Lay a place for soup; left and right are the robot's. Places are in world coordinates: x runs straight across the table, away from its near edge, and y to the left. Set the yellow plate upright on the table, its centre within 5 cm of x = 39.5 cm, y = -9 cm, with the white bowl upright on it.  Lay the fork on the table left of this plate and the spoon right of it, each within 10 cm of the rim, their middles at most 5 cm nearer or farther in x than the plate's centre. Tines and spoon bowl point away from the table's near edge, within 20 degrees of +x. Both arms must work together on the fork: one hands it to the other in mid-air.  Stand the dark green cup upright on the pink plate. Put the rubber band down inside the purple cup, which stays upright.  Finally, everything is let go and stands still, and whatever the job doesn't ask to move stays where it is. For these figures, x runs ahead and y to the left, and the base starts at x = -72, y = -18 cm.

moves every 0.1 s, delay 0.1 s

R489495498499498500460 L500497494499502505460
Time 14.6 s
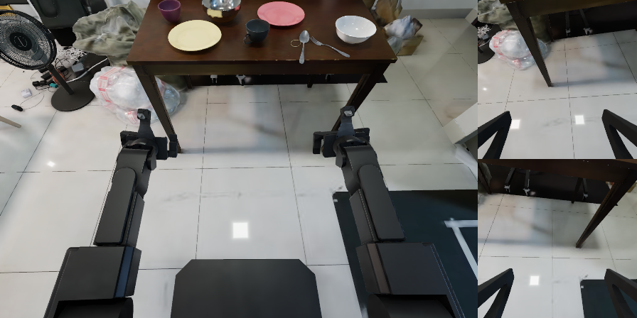C561 R571633348509556582599485500099e578607231 L435634346491557582599514502099e431606229

R479488497499497500460 L499497485498504510460
R471480498500495500460 L500493482499506512460
R464478498500494501475 L499496479498506513467
R466479497500494500490 L499496479498506513483
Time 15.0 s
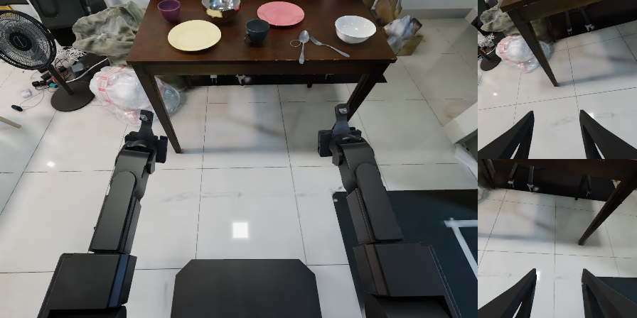C561 R566631347506560580599485504046e577607232 L435631342488556582597526496043e428606226

R467480497501494500500 L500494481499507512495
R467480498501494501500 L499495480498506512500
R467481497500494501500 L499496480498506512500
R467480498500494501500 L501496480499506512500
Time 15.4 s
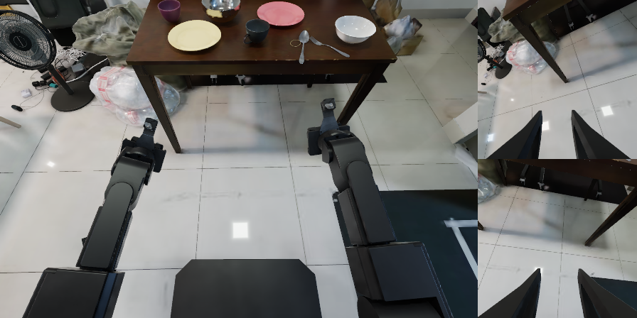C561 R555626345500562578598486511040e574608232 L435629336485556582590542488031e423604221

R467479499500494500500 L500496479498506513500
R466479500500494500500 L500497479498506512500
R466477502501494501500 L499496480498506512500
R466478501501494501500 L499497479498506512500
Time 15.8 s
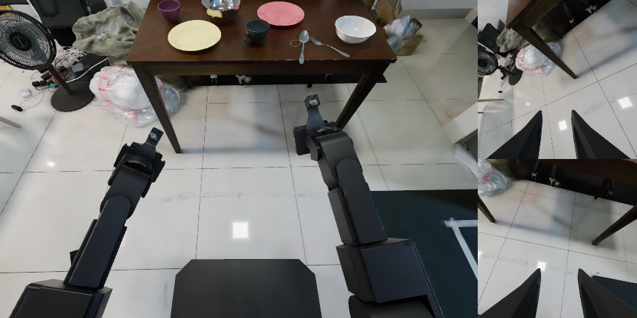C561 R544622343494566575597486519040e571608234 L434627329482554582580556481031e418601216

R467480500501493501500 L500497480498507512500
R465481501500492501500 L500498479498506512500
R466482501499491501500 L499497479499506512500
R465482502497487502500 L500499478498506512500
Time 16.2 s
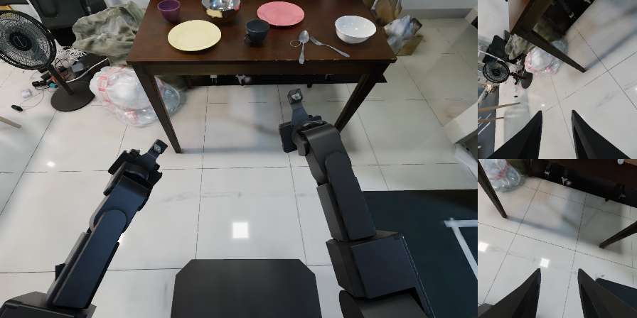C561 R533619342488569572595487529040e568608238 L434625323479552583568568474031e412598211

R465483501495483502500e508492528 L499499478497506513500
R470484504495482500500e511490532 L500499478498506512500
R475490503494482498500 L500498478499506511500
R479497503492483499500 L500500477497506511500
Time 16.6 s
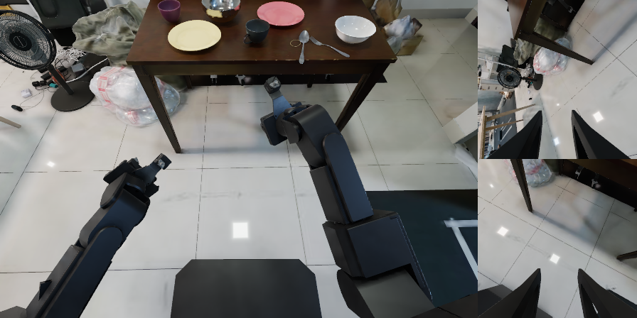C561 R518612342469573561585493552040e568605248 L433624315477550583553578467031e407594207

R477501502491482499500 L498499478497506512500
R480502504492483498500 L499499479499507512500
R481503505492484498500 L499500478498506512500
R490505504494491498500 L501503483498504506500
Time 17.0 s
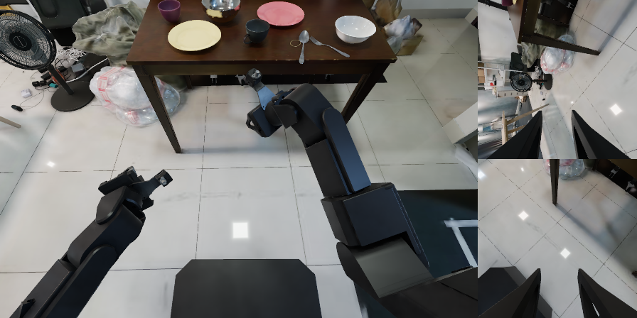C561 R507610342455579542568501573040e569601259 L432624308475548584536585462031e402590203

R492506504495492498500e510486522 L501500486499504506500
R488505500494489499500e511484524 L499500486499504508500
R493506504495489496500 L500502484498504507500
R498504505497495498500 L500502488498502504500
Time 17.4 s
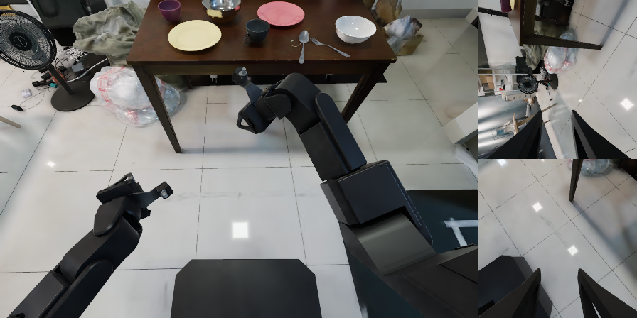C561 R501611342449581529556506583040e570596268 L431623304474546585526588460031e399587200

R498506502496496498500 L501501490499502504500
R495506499496494498500e508488516 L500500491499503504500
R494504502496494499500e509484519 L499503489498503504500
R498503504498494497500 L499502489499502505500
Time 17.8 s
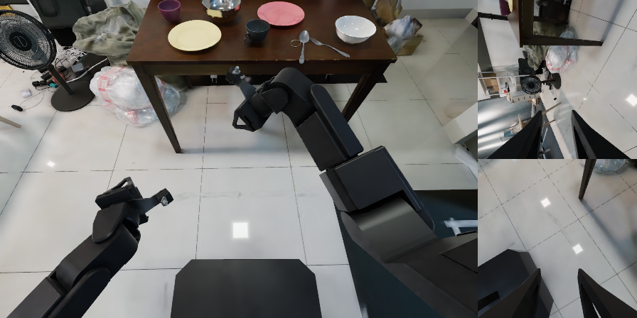C561 R498611342447582520549510587040e571593273 L431623301474546585520589458031e397585199

R500506504497495498500 L501502489499502505500
R498507501496495499500 L501502489498503503500
R500505502497498498500e506489511 L500500493499502502500
R500502502e506492508 L500500495
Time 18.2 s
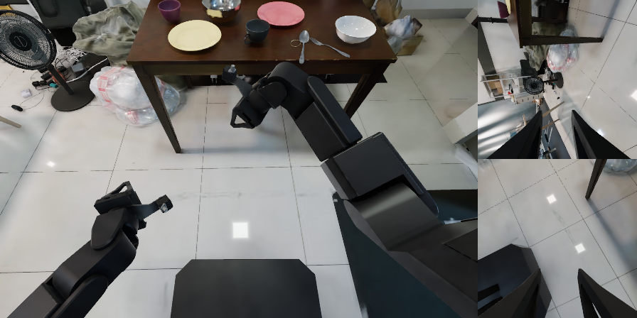C561 R496612343446583514542512590040e572589278 L431624299474545585515589457031e396584198

R504502501 L502501496
R506503501 L502501496
R506503501 L502501496
R505503501 L502501496
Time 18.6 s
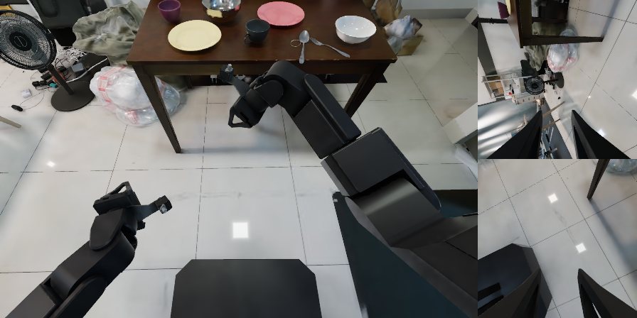C561 R495612343447584513542512590040e572588280 L430624299474545585514589457031e396583198

R503502501 L501502497
L500501498
hold
hold
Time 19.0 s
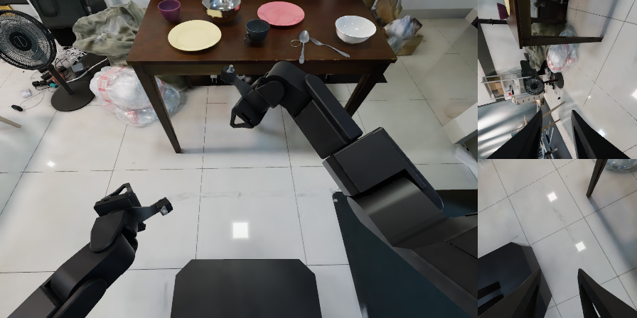C561 R496613343448584513542512590040e573588280 L431624298474546585514589456031e396583197

hold
B505500499
B510499499
B514498499
B518498498
B520497498
B520497499
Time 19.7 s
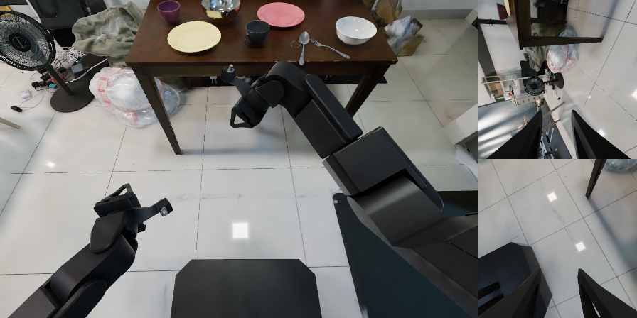C560 R498612345448584514543512590040e574587281 L432624300475546585514589456031e396582200

B521497499
B521497499
B521497498
B520497498
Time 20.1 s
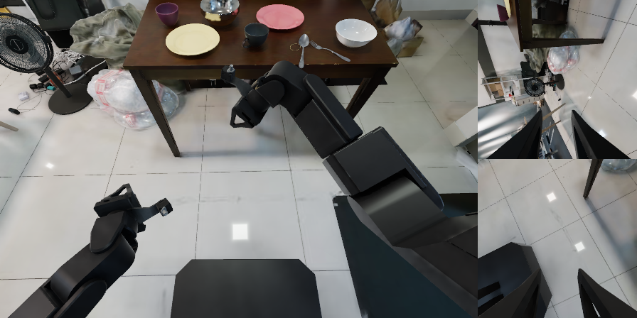C560 R499611345448584514543512589040e575586281 L433623300475546585513589456031e397582200

B520497499
B520497499
B520497499
B520497498
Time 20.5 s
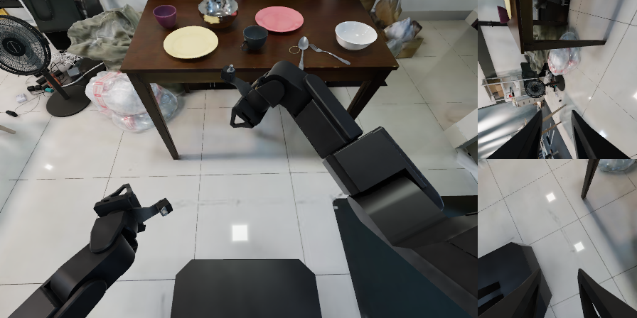C560 R499613349448584514543512589040e575588285 L433624304475546585513589456031e397583204

B521497498
B521497498
B521497498
B521497499
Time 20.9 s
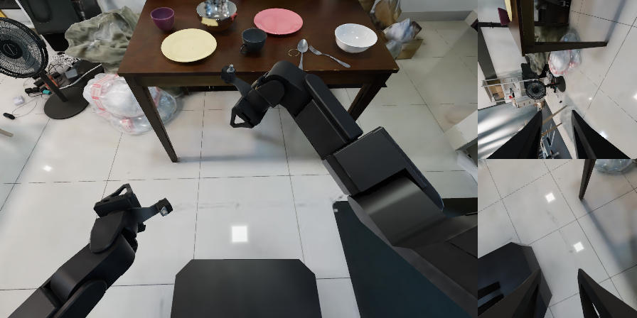C559 R497609348448584514544512589040e572584283 L431620303476546586513589456031e393579204

B520497499
B520497499
B520497498
B520497498
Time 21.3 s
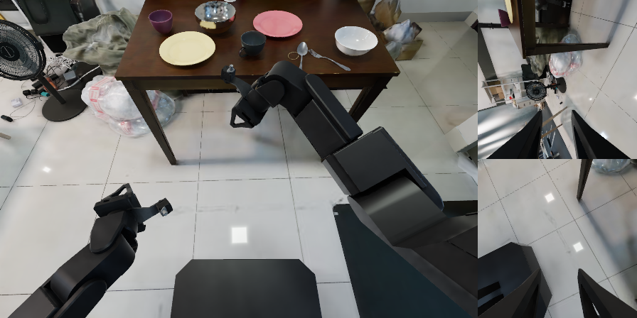C560 R497612345448584513542512590040e574587282 L431623299474546585514589456031e396582199

B520497499
B520497499
B520497499
B520497498
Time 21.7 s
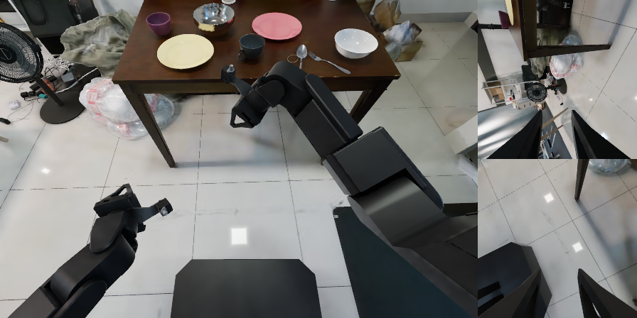C560 R498610345448584513542512590040e575585282 L432622299474546585514589456031e397580198

B521497498
B521497498
B521497499
B521497499
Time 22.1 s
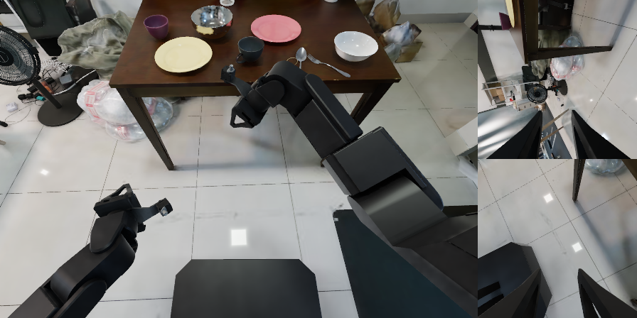C560 R495613346448584514543512589040e571588282 L429625301475546585513589456031e393583201

B520497498
B520497498
B520497498
B520497499
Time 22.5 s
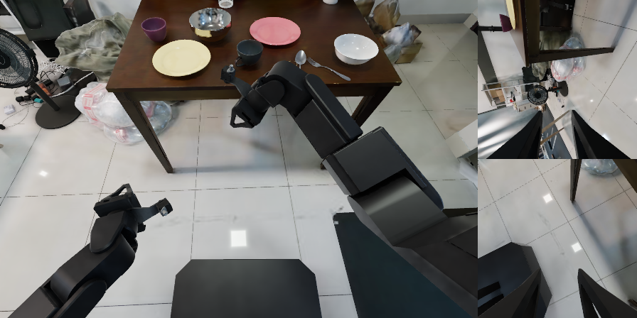C560 R497613346448584513542512590040e574588282 L431625300474546585514589456031e396584200

B520497499
B521497499
B521497499
B521497498
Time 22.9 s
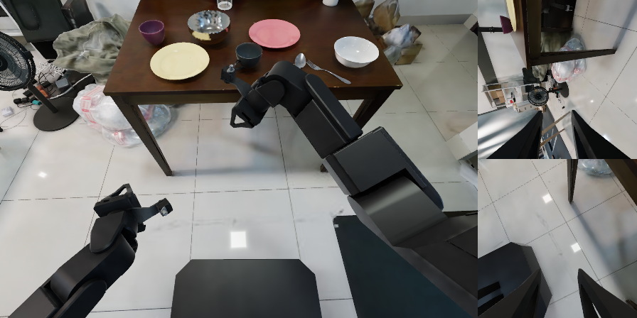C560 R497613343448584514543512589040e573588279 L431624299475546585513589456031e395583199

B521497498
B520497498
B520498499
B520498499
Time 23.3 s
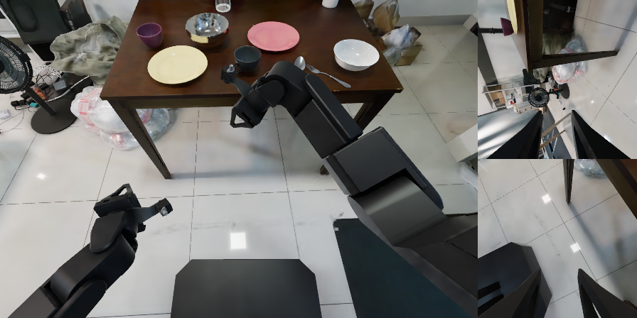C560 R500612346448584513542512590040e577587283 L435624300474546585514589456031e400583200

B520497499
B520497498
B520497498
B520497498
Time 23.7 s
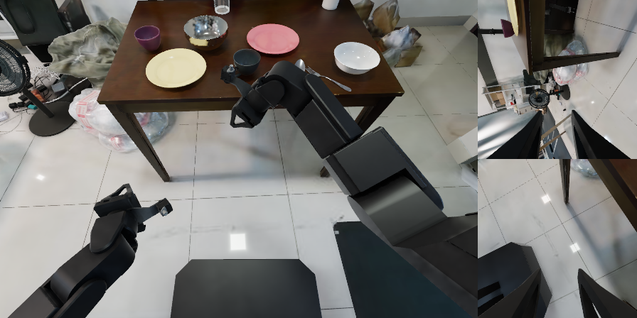C560 R500611346448584513542512590040e577586283 L434623300474546585514589456031e399582200

B521497499
B521497499
B521497499
B521497498
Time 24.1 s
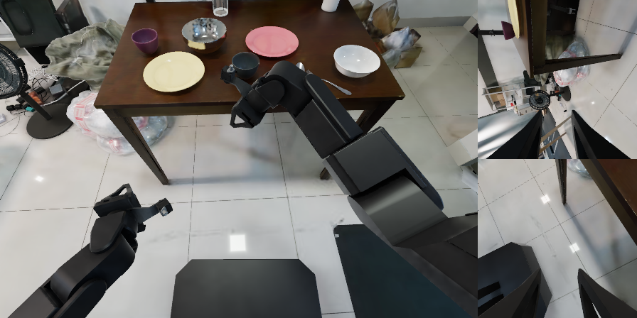C560 R497616345447584512541512590040e575590283 L432627298473546585514589457031e399586198

B520497498
B520497498
B520497499
B520497499
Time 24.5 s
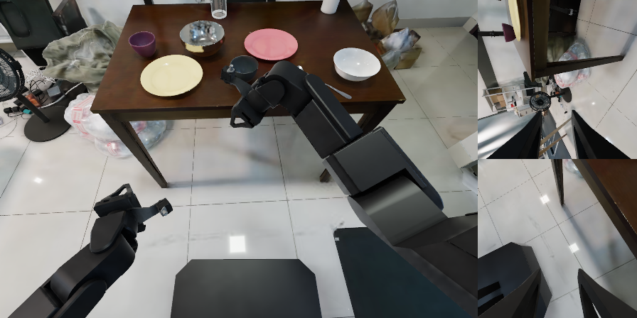C560 R499610348448584514543512590040e575584284 L433621302475546585513589456031e397580202

B520497499
B521497498
B521497498
B521497498
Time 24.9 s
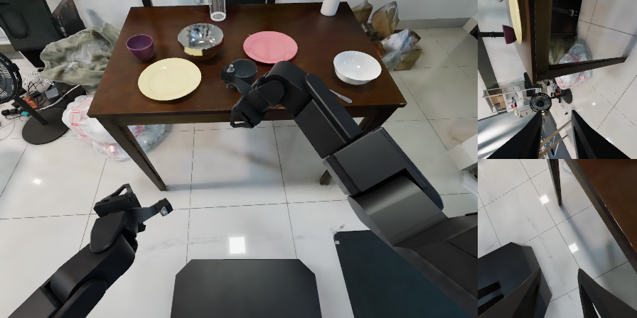C559 R498612348448584513542512590040e575587285 L432624303474546585514589456031e397582203

B521497499
B520497499
B520497499
B520497498
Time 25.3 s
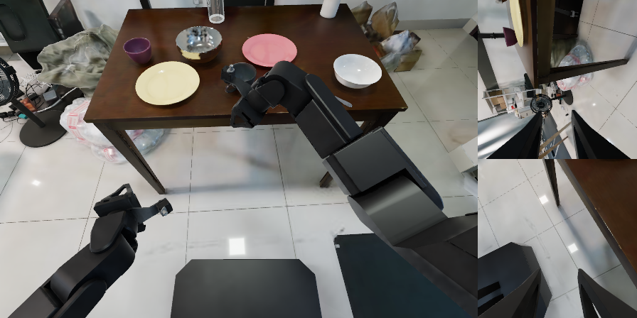C561 R495614343448584513543512590040e572589280 L430626298474546585514589456031e394585198

B520497498
B520497498
B520497498
B520497499
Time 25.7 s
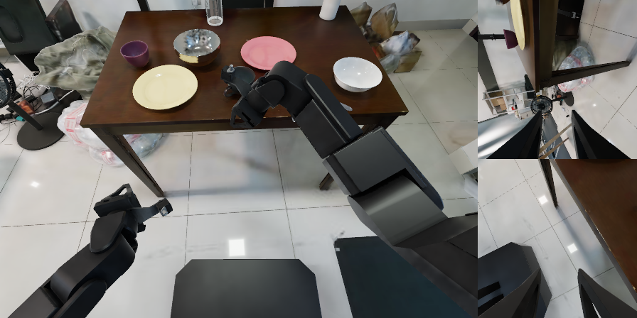C560 R496611347448584514543512589040e572585283 L430622302475546585513589456031e394581202

B521497499
B521497499
B521497499
B521497498
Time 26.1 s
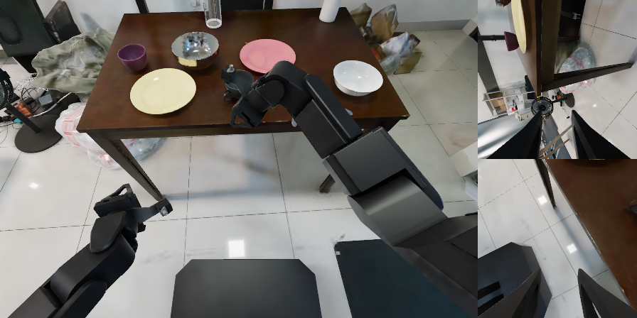C560 R496615346448584513542512590040e572590283 L430626300474546585514589456031e395585200

B520498498
B520498498
B520497499
B520497499
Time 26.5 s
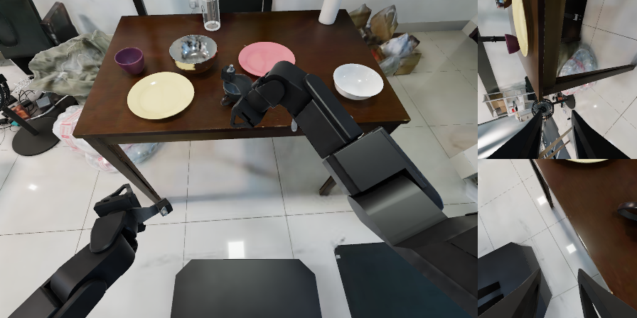C560 R495610346448584514543512590040e571585282 L429622301475546585513589456031e393580201

B520497499
B521497498
B521497498
B521497498
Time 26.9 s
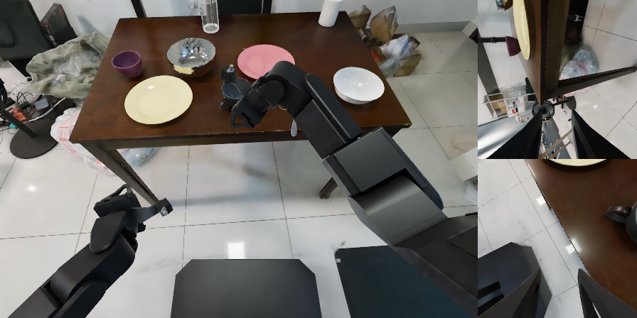C560 R498613345448584513542512590040e575588282 L432625299474546585514589456031e397583199

B521497499
B520497499
B520497499
B520497498
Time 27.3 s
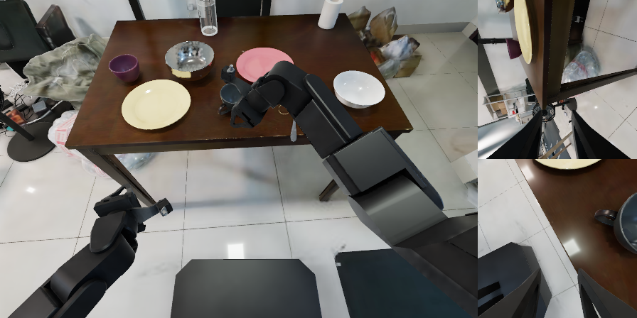C560 R494612347448584514543512589040e571586283 L428623302475546585513589456031e392582202

B520497498
B520497498
B520497499
B521497499
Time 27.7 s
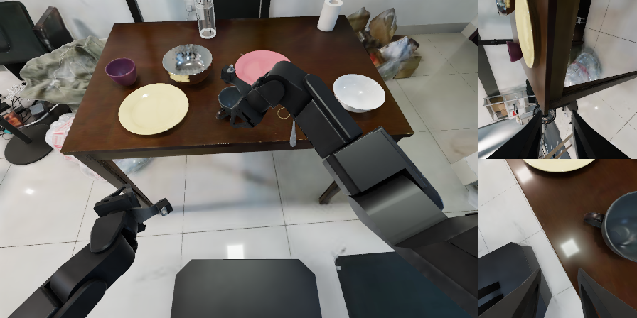C560 R501610341448584514543512589040e577585277 L435622296475546585513589456031e399580197

B521497499
B521497498
B521497498
B520497499
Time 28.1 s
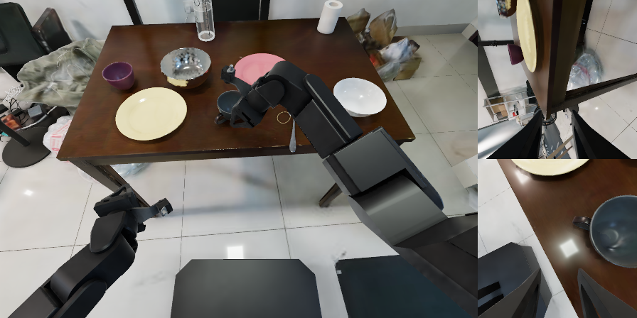C560 R499612348448584513542512590040e575587284 L433623302474546585514589456031e398582202

B520497499
B520497499
B520497498
B520497498
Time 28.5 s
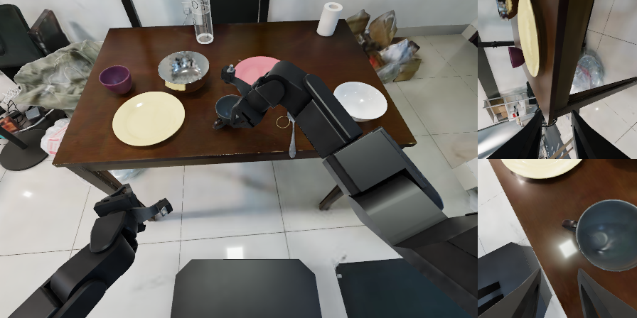C560 R497614346448584513543512590040e574588282 L431625300475546585514589456031e396584200

B521498498
B521498499
B521498499
B521497499
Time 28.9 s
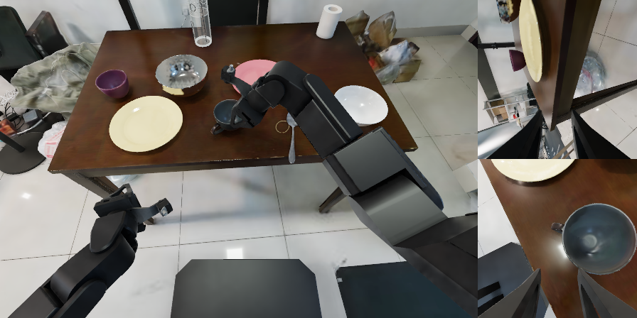C560 R499612346448584513542512590040e576587283 L433624301474546585514589456031e398583201

B520497498
B520497498
B520497498
B520497499
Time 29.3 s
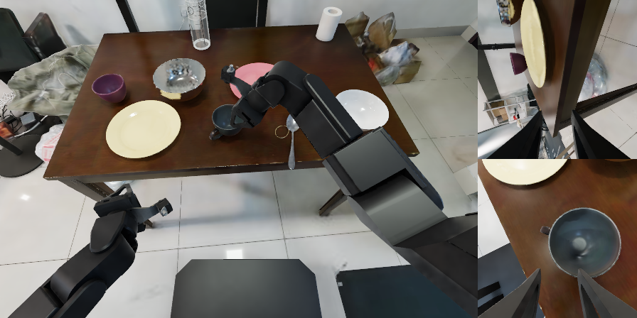C560 R496614344448584513543512590040e572589280 L430625298474546585514589456031e394584198

B520497499
B520497499
B521497499
B521497498
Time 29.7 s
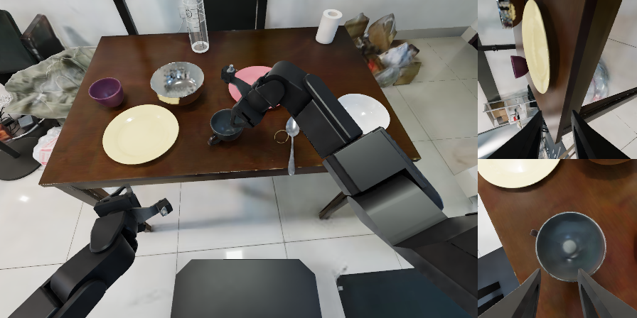C561 R493612344448584514543512589040e569587280 L427624299475546585513589456031e390583199

B521497498
B521497498
B520497499
B520497499
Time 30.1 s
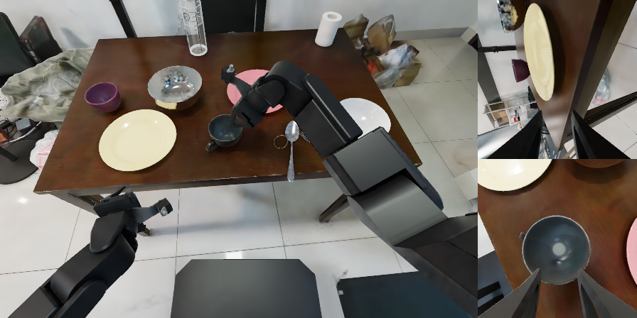C560 R499612345448584513542512590040e576587282 L433624299474546585514589456031e398582199

B520497499
B520497499
B520497498
B521497498
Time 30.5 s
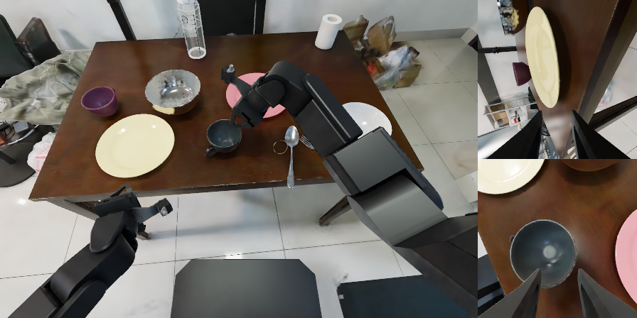C560 R497614344448584513542512590040e574589281 L431625298474546585514589456031e396584198

B521497498
B521497498
B516498499
B510499500
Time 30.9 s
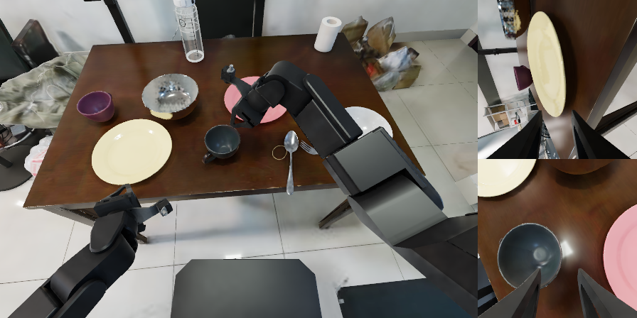C561 R500613345448584513543512590040e576588281 L434625299474546585514589456031e398584199

B506499500
hold
hold
hold
